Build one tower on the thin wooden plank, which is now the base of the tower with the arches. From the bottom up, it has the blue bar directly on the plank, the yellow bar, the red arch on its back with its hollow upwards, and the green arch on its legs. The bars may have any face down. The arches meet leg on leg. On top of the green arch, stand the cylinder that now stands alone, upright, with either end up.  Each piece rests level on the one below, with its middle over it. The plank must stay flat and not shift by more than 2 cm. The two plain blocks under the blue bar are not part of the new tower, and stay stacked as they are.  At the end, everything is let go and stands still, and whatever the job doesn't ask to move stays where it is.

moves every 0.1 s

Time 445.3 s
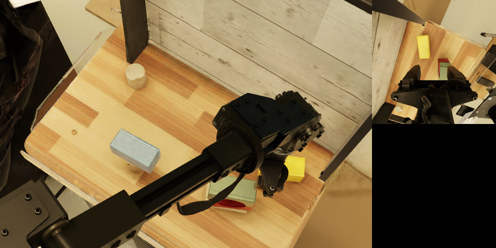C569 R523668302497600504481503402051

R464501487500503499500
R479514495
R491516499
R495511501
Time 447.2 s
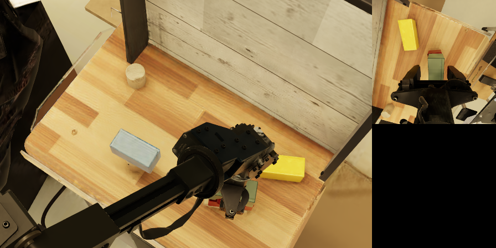C569 R515678299499600505478504402051

R498510498
R499505499
R499502499
hold
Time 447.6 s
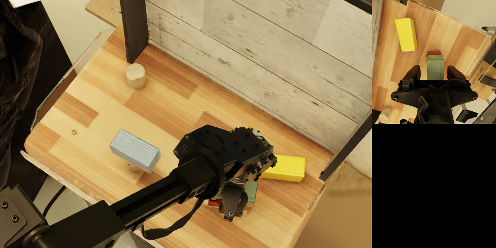C569 R515680299499600504478504402051

hold
R499501500500501501460
R499501500500501501460
R500501499500500500463
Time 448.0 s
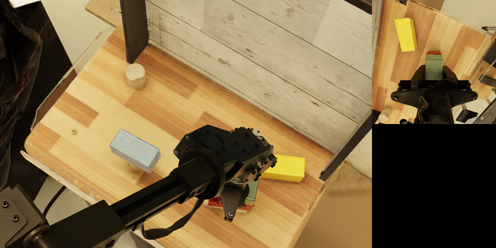C569 R515680299499600504478504402028

R500500499500500500473
R500500500500500501473
R500500500500500500473
R500494499
R500488500
R497478509
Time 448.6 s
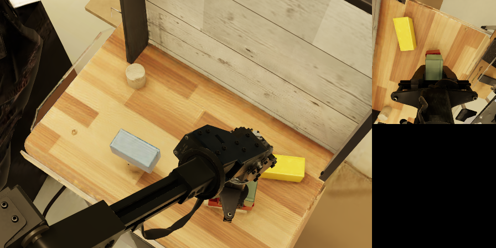C569 R514680298497600503478502403028

R493471518500499500490
R487480537501496498490
R481492551501495497490
R477507554500493498490
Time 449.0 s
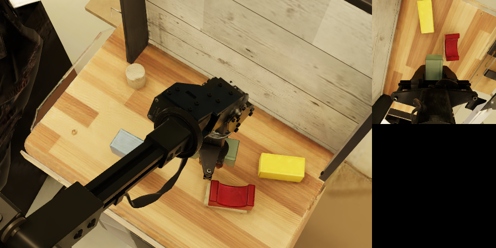C569 R509673310499600505478504403028

R478517550499493499490
R482522542499495499490
R485522538500495499490
R489523529500496499490
